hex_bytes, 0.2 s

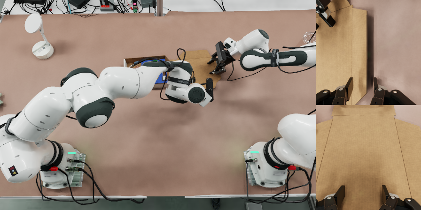R 315 1028 623, -56 83 -4, -8 -1 100, 70. L 194 1011 471, 12 87 48, 8 47 -88, 40. Camera 1037, -1 94 34, 100 1 0

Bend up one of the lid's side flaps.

80080080080080080037D7FA7CE8168008008008EF
